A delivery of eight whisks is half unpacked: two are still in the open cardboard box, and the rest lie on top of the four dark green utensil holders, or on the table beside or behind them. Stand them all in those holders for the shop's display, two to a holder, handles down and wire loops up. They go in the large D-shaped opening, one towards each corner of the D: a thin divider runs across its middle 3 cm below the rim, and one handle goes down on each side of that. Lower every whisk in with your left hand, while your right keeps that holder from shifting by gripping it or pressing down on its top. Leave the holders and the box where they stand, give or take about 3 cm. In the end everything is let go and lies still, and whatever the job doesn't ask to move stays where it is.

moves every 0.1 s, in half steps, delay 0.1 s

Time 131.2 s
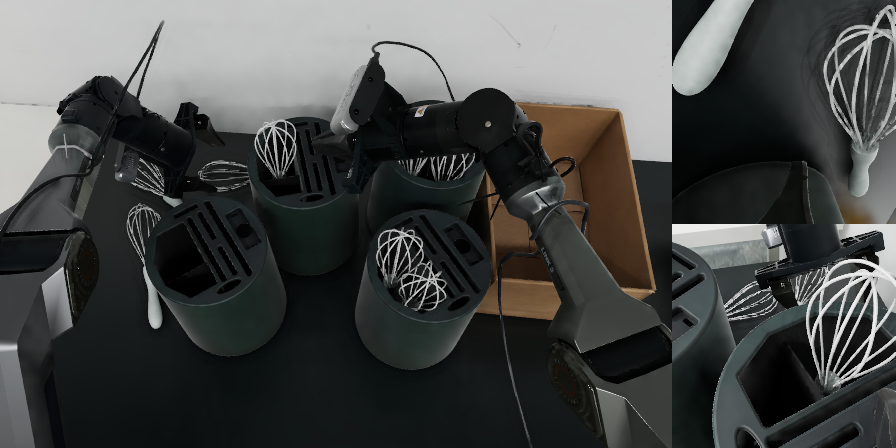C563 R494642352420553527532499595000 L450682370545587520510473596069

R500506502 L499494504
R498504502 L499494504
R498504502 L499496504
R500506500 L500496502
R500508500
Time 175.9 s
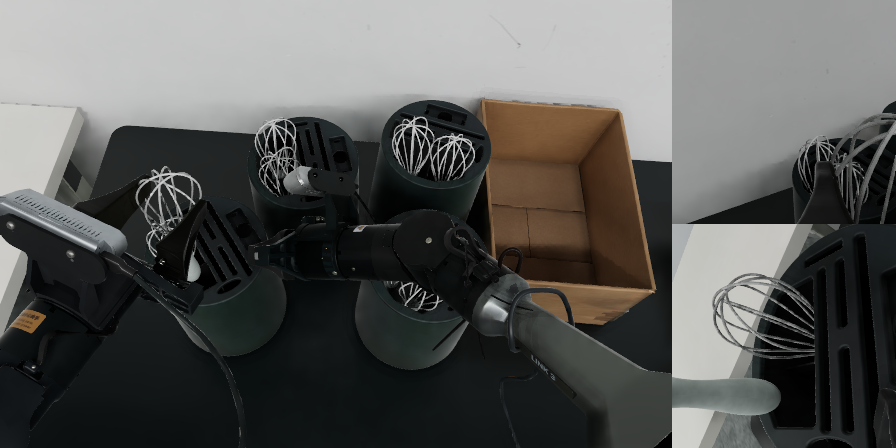C563 R475648316417551523556574536000 L464603311538519590591510459049

R506532501 L487570508498478500500
R508534501 L483582508500474500500
R508534501 L479590509502470502500
R508536501 L481594509502472500500
R508536501497500494500 L483594508502476502500
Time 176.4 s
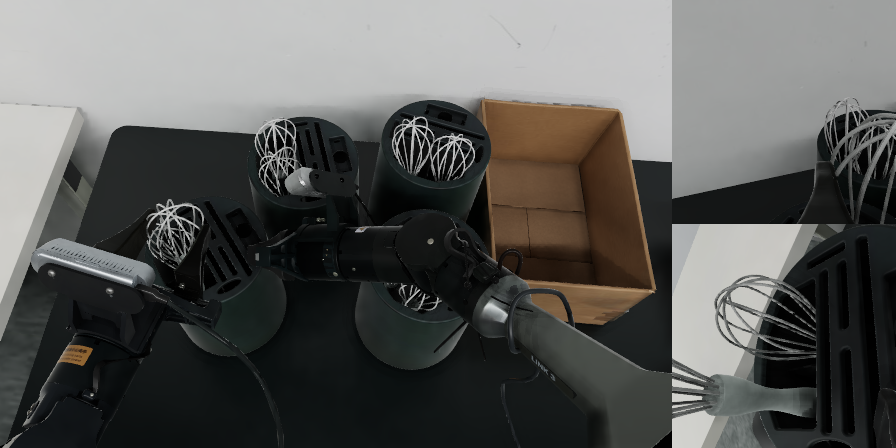C563 R475648316417550523555575537000 L461618311524518595596510474049

R508536499497500494500 L487586506504480501500
R508538501497500494500 L490578503504484501500
R508538501497500494500 L494566501504488501500
R510538501497500492500 L496556501504492501500
R510540499497500492500 L498544500
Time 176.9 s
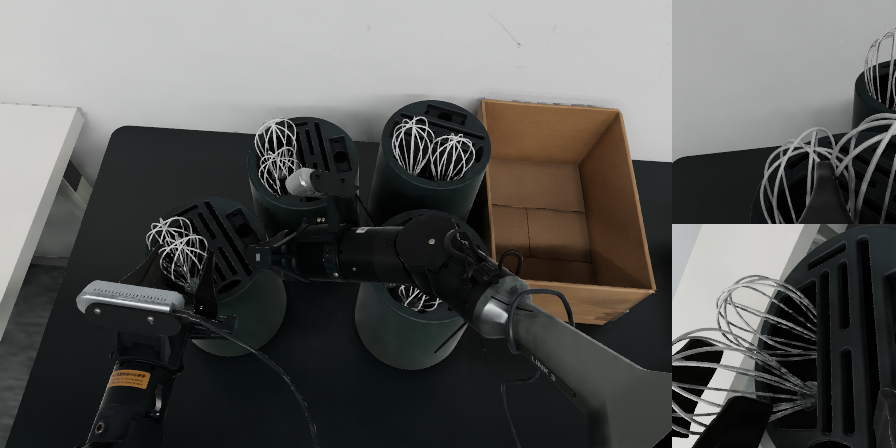C563 R475648316416549523555575537000 L458636312510518598599511488049

R508540499497500492500 L496538501500496502500
R510542499497500492500 L498530500
R510542499497500492500 L498526500
R510542499497500492500 L498522498
R510544499497500492500 L498520498
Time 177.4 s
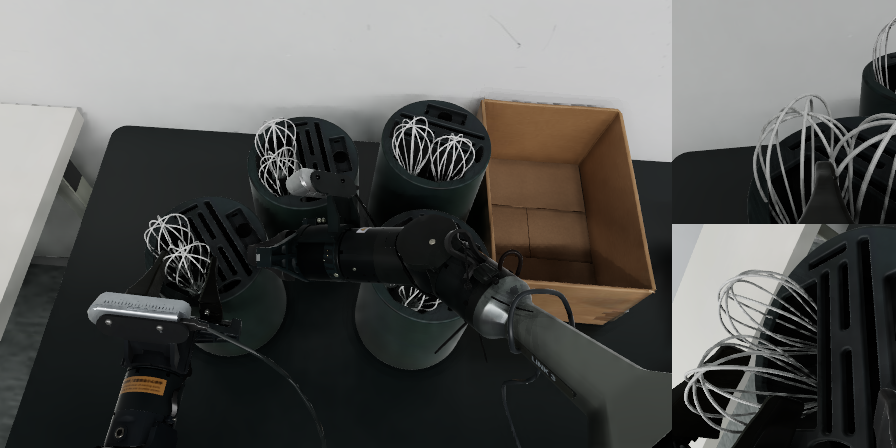C563 R475648316416549524554575537000 L458640312508516598599510490049

R510544499497500492500 L498518498497500504516
R510544499497500492500 L498516498499500504516
R508530501497500490500 L498516498499500504509
R506514503495500491500 L498514498
R504484503495500493500 L500512498
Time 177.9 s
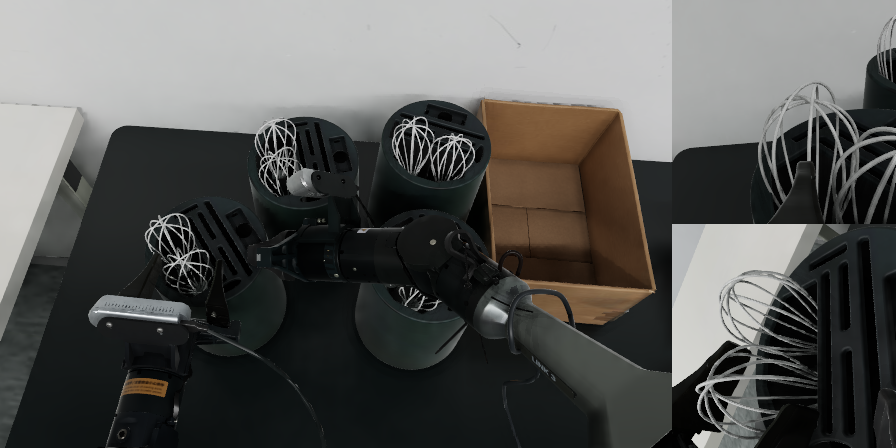C563 R475648316416549524554575537000 L458641312507516598599510491064

R503456504499500492500 L502512500
R501460504 L502512500
R500470500 L502512500
R499480496 L502510498
R497486496 L500510498
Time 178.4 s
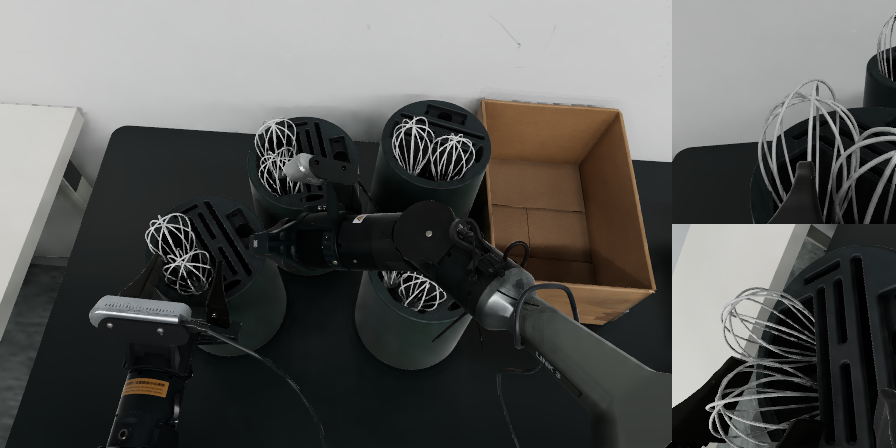C563 R476645318419554525559573534000 L458642312507516598599510491064

R497486496 L500510498
R497486496 L500510500
R497486496 L500510500
R497486496 L500510500
R497486496 L500510500
R497486496 L500510498
R497486496 L500508498
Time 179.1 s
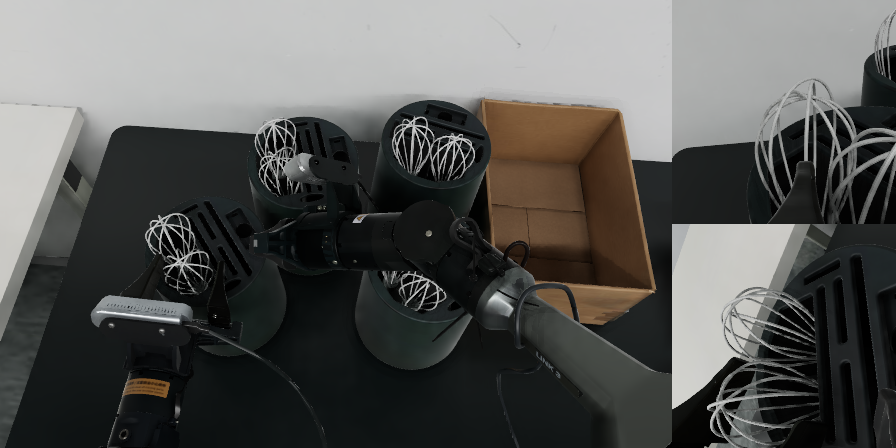C563 R476645318419554524559573534000 L458642312508516598599511491064

R499488496 L498508498
R500492498 L498508500
R500494500 L498508500
L500506500
L500506498
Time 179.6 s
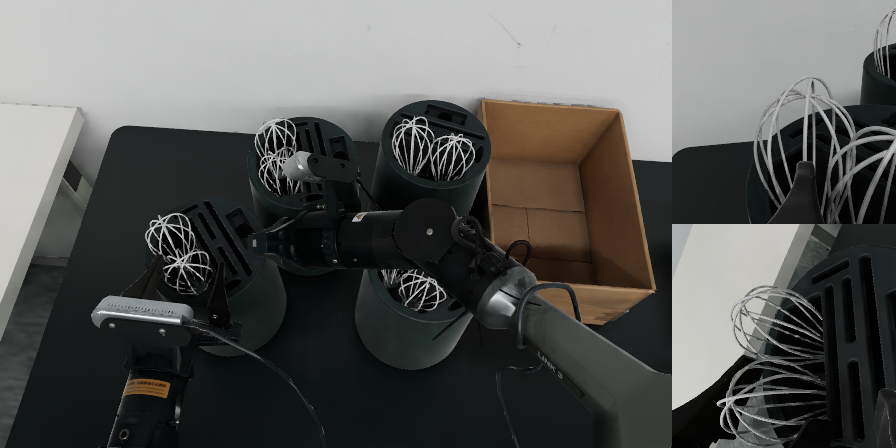C563 R476644317419553524558573535000 L458642312508516598599511490064

L498506498
L498506500
L498506500
L498506498
R500496500 L496500499
R500494500 L496494499501498504500
R500488498 L495474495501496504500
R502482498 L495454493503494506500
R504472499496502503500 L510424485504502503500
R504462501495504505500 L523404477508510503500
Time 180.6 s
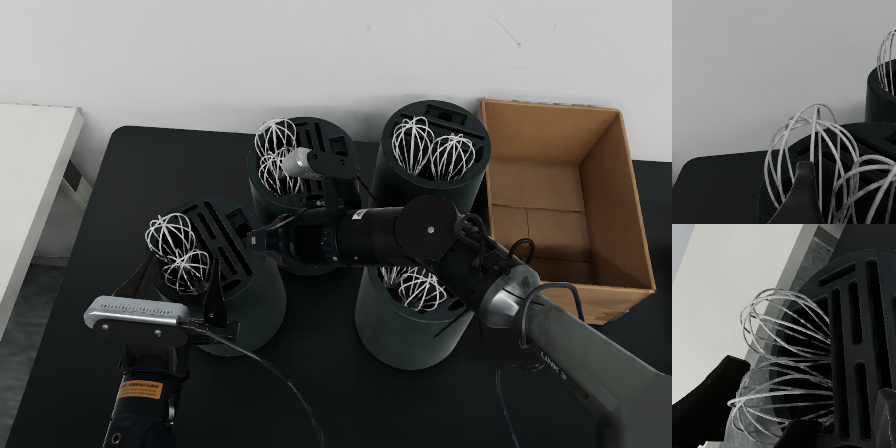C563 R476641317419553524558573535000 L457636311506514599599513492064

R507458505489508510500 L550384463519528504500
R513456510486512514500 L569372455529540504500
R522452513484516516500 L577364441539546505500
R524448515482518518500 L582358433547548506500
R526440499507508507500 L534420467520518499500
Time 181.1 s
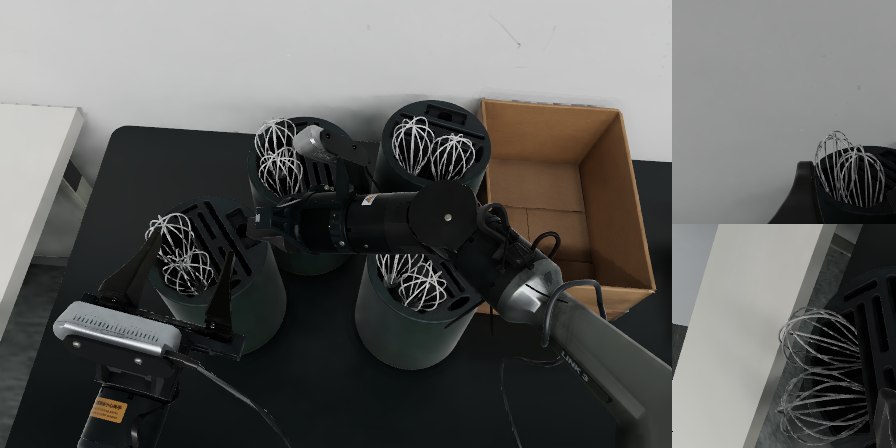C563 R478631318416549525554580525000 L470608301530492595594517472064

R526440480531494492500 L486484504487488494500
R523458461532488486500 L438540516466466490500
R518480453526486484500 L405566511460456489500
R520518455504490487500 L416574493465466497500
R525546460490494489500 L435576480470478504500
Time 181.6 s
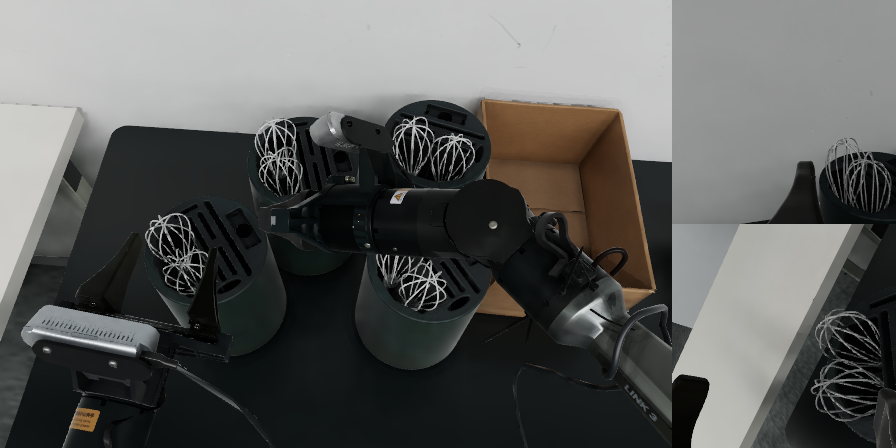C563 R482621312417548528555573539000 L462611301516502599598509484064

R523552473487498492500 L461562481477490507500
R518544482489500493500 L478546485483496508500
R513526494494500497500 L491526491491498505500
R510512499 L497514494495500505500
R506508501 L500506498
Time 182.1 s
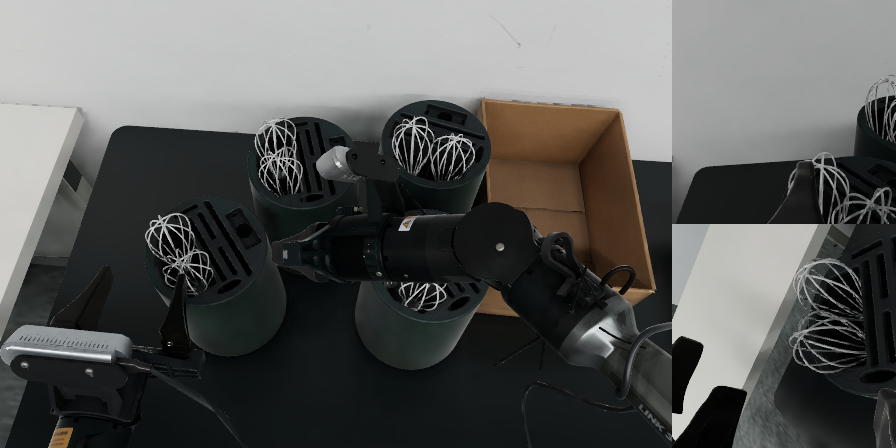C563 R485627307418553523558573537000 L454620298507515599599509491064

R504508501 L500504500
R504508501
R504508501
R504508501 L504504499
R502508502 L504504497
R502508502 L504504499
R502506500 L502504500
R502506500
R502506500 L502504500
R502504502 L502504500
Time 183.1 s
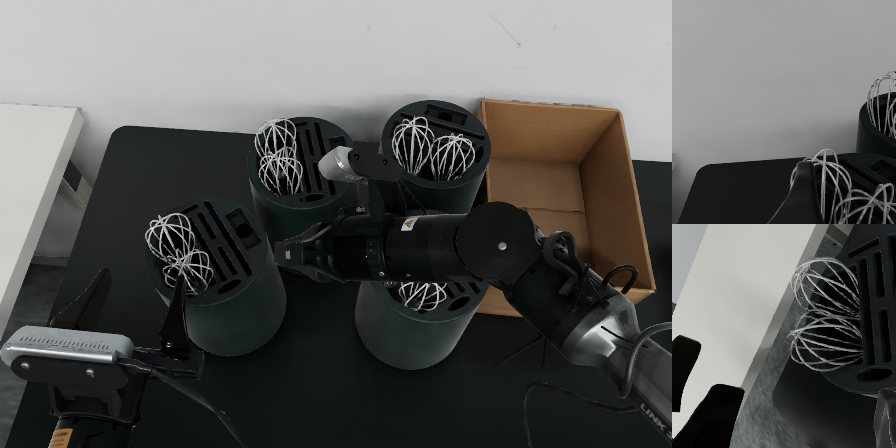C563 R486628307419553523558573537000 L454620298507515599599509491064

R502504502 L504504499
L504504499
L504504499
L504504499
L504504499
L504502499
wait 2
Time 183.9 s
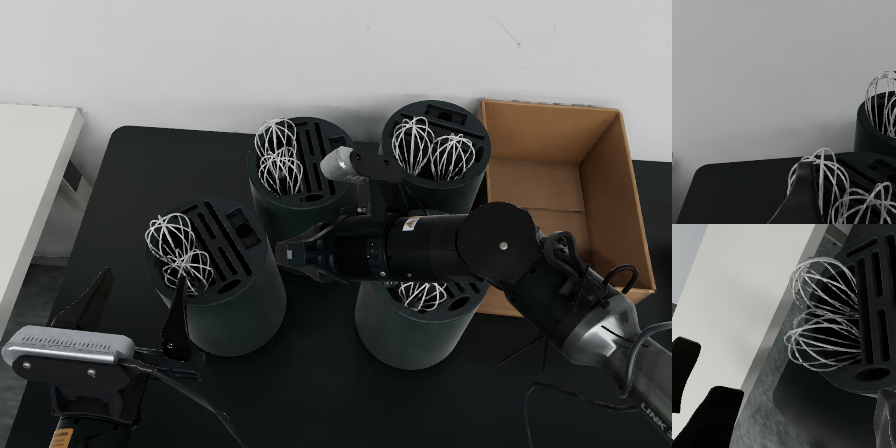C563 R486628307418553523558573536000 L454620298508515598599510490064

hold
hold
R502488500500500500540
R504474499500500500540
R504462497500500500540
R502452500502500500528
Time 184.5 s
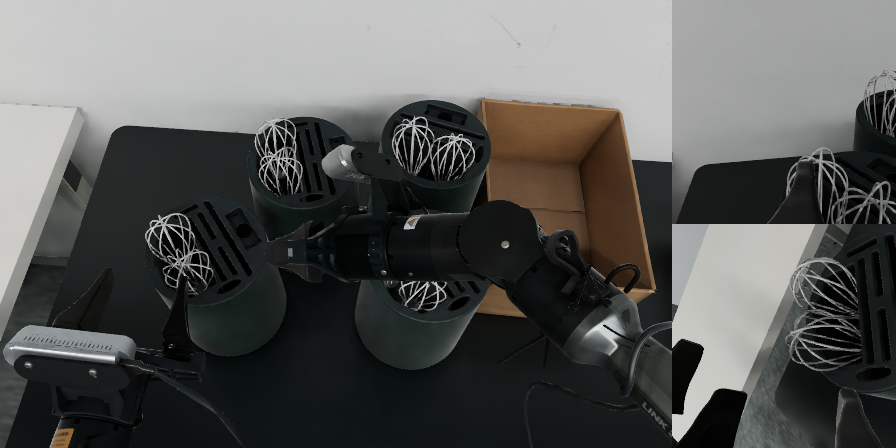C563 R486627307418553522558574535039 L454620298508515598599510490064

R502458500504500499514
R502468502
R502480502
R500486502
R500490502
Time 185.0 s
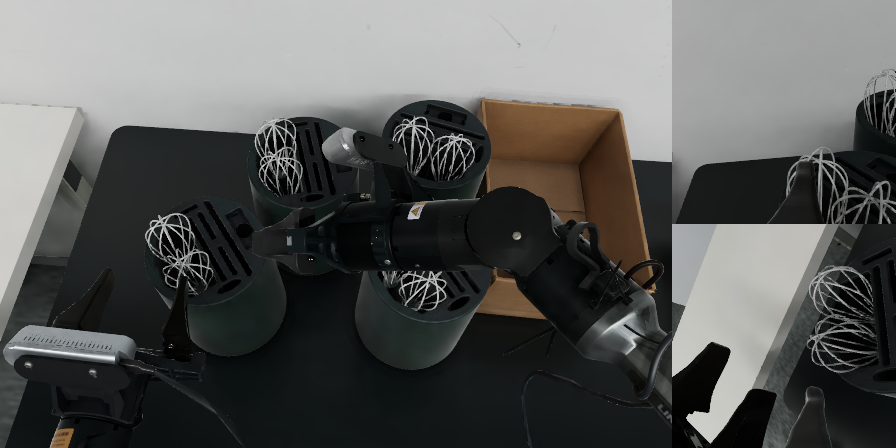C563 R486621307418553522558574536060 L454620298508516598599510490064

R500490502
R500492502
R500492502
R500492502
R500492502
R500492502
R500494500
R500496500
hold
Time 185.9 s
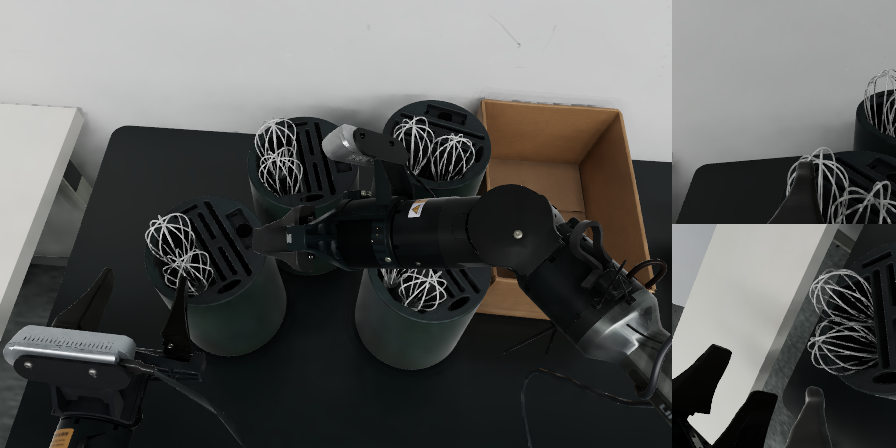C563 R486620307418553523558573536060 L454620298508516598599510490064

hold
hold
hold
hold
hold
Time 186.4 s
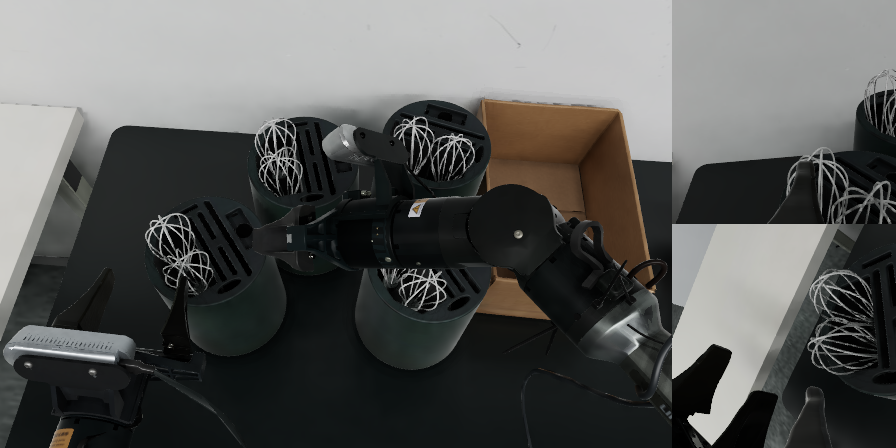C563 R486620307419553523558573536060 L454620298508516598599510490064

hold
hold
hold
hold
hold
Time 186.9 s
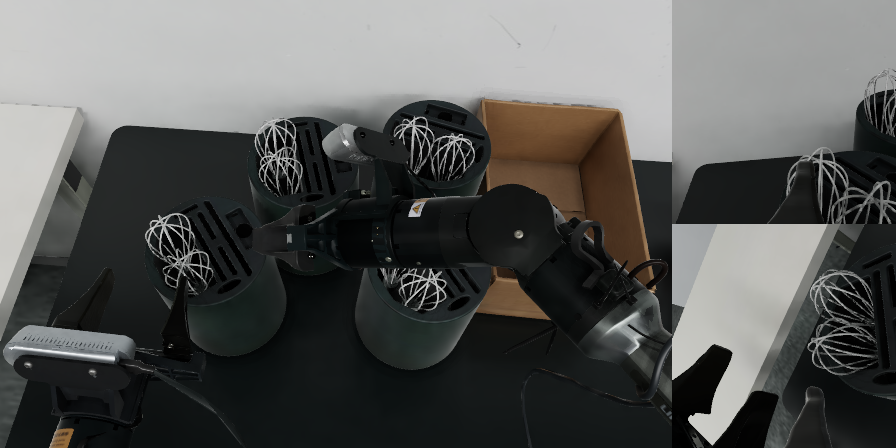C563 R486620307418553523558573536060 L454620298508516598599510490064

hold
hold
hold
hold
hold
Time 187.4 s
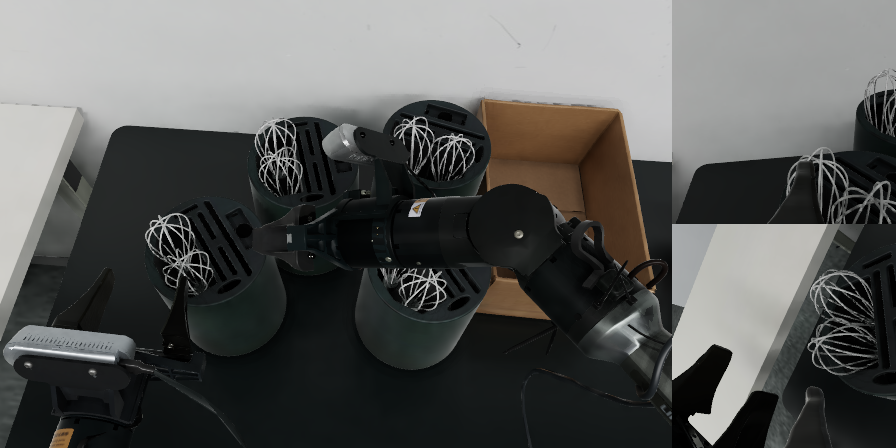C563 R486620307419553523558573536060 L454620298508516598599510490064

done
